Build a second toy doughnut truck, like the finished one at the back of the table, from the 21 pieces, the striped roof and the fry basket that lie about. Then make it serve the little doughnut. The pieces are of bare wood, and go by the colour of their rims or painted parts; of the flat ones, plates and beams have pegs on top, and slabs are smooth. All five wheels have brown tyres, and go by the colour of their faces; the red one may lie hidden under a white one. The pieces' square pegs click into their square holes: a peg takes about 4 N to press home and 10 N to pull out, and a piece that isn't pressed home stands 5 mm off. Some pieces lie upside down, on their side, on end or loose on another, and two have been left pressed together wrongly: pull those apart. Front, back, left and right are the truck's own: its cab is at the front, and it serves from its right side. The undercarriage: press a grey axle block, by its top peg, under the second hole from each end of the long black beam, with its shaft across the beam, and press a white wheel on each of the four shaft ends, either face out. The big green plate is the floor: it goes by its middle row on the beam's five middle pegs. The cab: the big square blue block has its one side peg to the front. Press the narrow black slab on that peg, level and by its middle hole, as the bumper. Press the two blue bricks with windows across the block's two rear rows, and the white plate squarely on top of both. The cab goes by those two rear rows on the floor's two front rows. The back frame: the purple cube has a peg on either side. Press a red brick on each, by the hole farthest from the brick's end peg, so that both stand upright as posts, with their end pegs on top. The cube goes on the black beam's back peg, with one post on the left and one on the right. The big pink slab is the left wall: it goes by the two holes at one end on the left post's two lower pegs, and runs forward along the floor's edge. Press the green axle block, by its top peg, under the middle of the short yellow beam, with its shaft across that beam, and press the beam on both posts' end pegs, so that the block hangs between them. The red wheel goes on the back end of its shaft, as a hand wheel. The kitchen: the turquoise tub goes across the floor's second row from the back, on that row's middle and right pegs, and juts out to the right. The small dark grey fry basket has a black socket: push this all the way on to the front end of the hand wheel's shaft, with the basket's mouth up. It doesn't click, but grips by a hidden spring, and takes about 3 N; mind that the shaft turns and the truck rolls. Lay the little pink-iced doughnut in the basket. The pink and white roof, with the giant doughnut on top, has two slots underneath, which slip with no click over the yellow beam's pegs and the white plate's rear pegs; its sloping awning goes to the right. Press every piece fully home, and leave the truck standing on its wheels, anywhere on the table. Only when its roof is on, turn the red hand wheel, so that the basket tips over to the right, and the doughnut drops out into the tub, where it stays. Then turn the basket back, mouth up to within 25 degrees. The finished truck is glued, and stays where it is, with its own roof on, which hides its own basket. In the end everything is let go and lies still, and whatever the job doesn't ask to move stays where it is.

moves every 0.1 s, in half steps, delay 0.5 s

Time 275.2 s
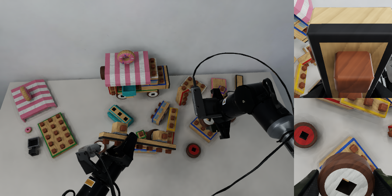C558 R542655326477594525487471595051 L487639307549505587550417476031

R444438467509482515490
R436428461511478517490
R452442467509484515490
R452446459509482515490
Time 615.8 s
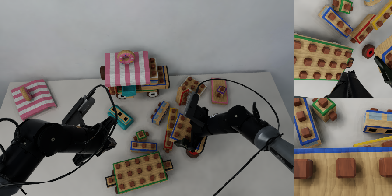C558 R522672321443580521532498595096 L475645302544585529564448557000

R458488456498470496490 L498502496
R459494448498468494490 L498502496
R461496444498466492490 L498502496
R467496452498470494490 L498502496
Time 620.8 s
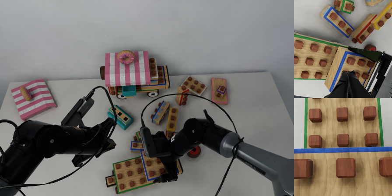C558 R502676295450585487475500597096 L474645302544585529564448557000

R504502500
hold
hold
hold
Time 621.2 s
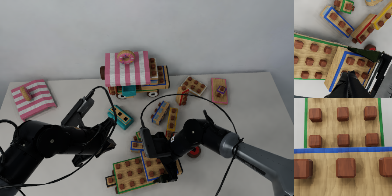C558 R502676295450586487474500597096 L474645302544585529564448557000

hold
R502500502
R502502500
R502504500
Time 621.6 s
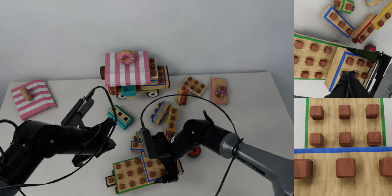C558 R502676295450586487474500596096 L474645302544585529564448557000

R500504500
R500504500498500500490
hold
R500504500
R500506498496502498490
R500508498
R500510498
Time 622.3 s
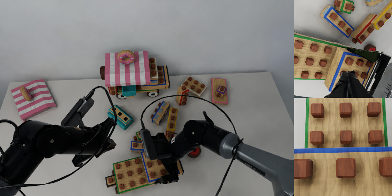C558 R503677295451586487473499596096 L474645302544585529564448557000

R500510500
R500512500494502498490
R500512498494502498490
R500510498494502498490
R500510498
R500506498
R500506498
R500506498
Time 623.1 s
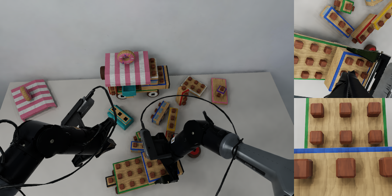C558 R502677295451586487473500596096 L474645302544585529564448557000

R500506498
R500506498
R500506498
R500506498
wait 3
R500502500498500500514
R500500500500500500505
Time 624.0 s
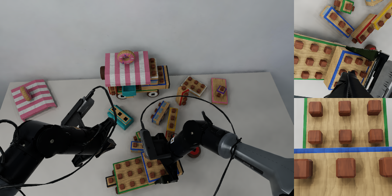C558 R502678295451586486474500596096 L474645302544585529564448557000

hold
hold
hold
hold
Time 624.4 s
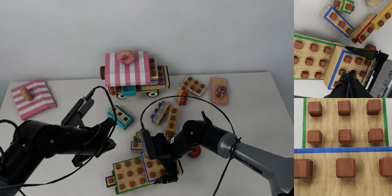C558 R502678295451586486474501596096 L474645302544585529564448557000

R506492502
R510484503502498500500
R520468505
R526454505
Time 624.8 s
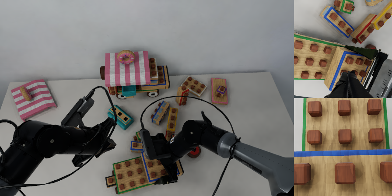C558 R503678295451586486474501597098 L474645302544585529564448557000

R532444508
R534440508
R532442508
R532446506
R528456501
R524462501
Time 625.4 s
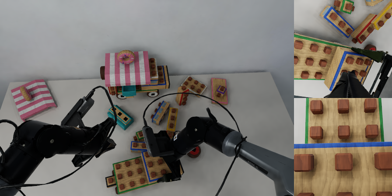C558 R505673296451586486474501596099 L474645302544585529564448557000

R518472501
R514478501
R510486499
R508490498
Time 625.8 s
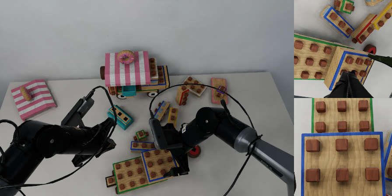C558 R510665298450586486474500596099 L474645302544585529564448557000

R506492498
R504492498
R504494498
R504494498
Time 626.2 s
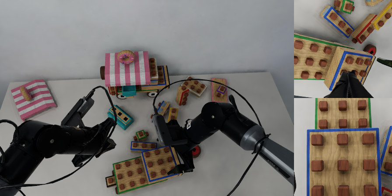C558 R511662298451586486473501596099 L474645302544585529564448557000

R504494498
R504494498
R504494498
R504494498
R504494498
R504494498
R502496498
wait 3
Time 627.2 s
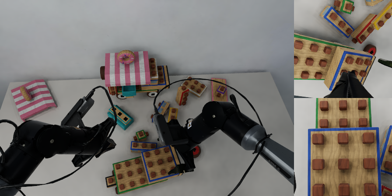C558 R512661298451586486473500596099 L474645302544585529564448557000

R502500500500500500460
R502500500500500500460
R502500500500500500460
R500500500500500500460
R500500500500500500460
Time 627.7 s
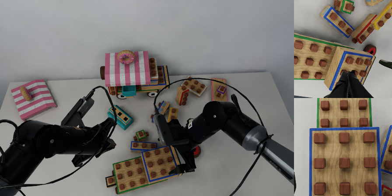C558 R512661298451586486473500596092 L474645302544585529564448557000

R500500500500500500465
R500500500500500500481
hold
hold
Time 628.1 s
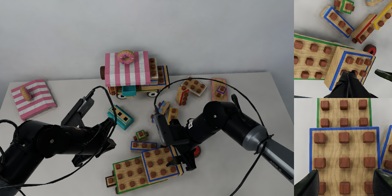C558 R512661298451586486473500596035 L474645302544585529564448557000

hold
hold
hold
hold
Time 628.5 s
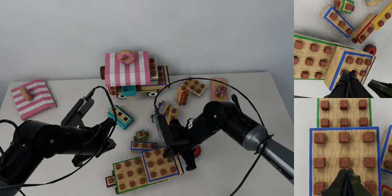C558 R512661298451586486473500596000 L474645302544585529564448557000

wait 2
R496500498496506502500
R494500496494512504500
R488500493486526507500
R484502493481534511500
R482504493475542513500
R482504497475544513500
R482502499475546513500
R484502501475546513500
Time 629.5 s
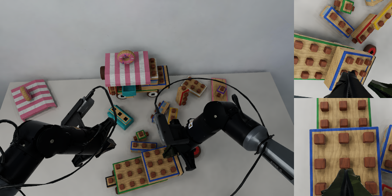C558 R511660297449585485480504598000 L474645302544585529564448557000

R486502503475546513500
R486504505475544513500
R488504505475544513500
R490504505475544513500
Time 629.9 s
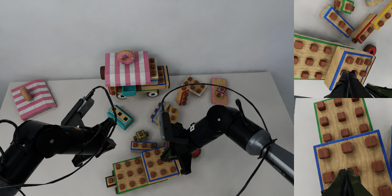C558 R509660295441580487501518598000 L474645302544585529564448557000

R492504508473546511500
R493504510473546511500
R495504510473546511500
R497506512473544511500
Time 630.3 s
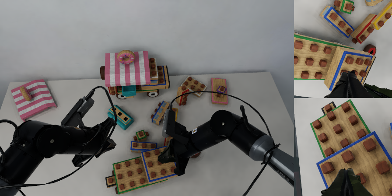C558 R507660295435575490520530593000 L474645302544585529564448557000

R499506512471544510500
R501508512471544510500
R503508512471544510500 L514510499492504500500
R505510512474542509500 L528518497486506499500
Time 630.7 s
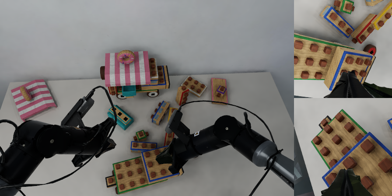C558 R505659295429570495538545581000 L474645302544585529564448557000

R505516512480534507500 L552534495474510497500
R505522512484526505500 L571544488466512496500
R503522510490518503500 L567538486468512496500
R504522508494512502500 L567540480466512496500
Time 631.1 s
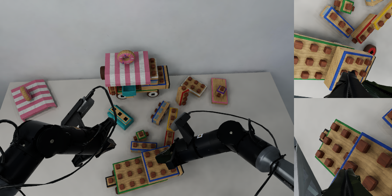C558 R505660296424566501553560560000 L475645302544585528564448557000

R504524506498508500500 L569542476464512498500
R504524504 L567540476466512498500
R504522504 L562538473468510498500
R502518504 L551534475472508499500
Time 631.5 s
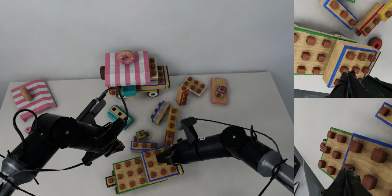C558 R505661298423563506558566548000 L484652301546588513567456560000

R502516504 L545528476474508499500
R502516504 L539524478478508499500
R502516502 L529516482484506499500
R504514502 L523514483488504499500
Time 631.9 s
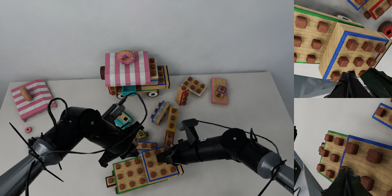C558 R505662298422563507558567546000 L492658299547589498570465563000

R502514502 L519514487490504499500
R502514502 L517516489490504499500
R504514502 L515518489490504499500
R502514502 L515514491492502500500
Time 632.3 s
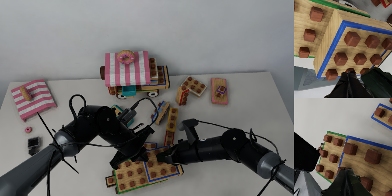C558 R505662298422563508559567546000 L498662296547588488571471564000

R502514502 L510514493494504500500
R502514502 L508516492494504500500
R502514502 L506514492
R502514502 L506512494
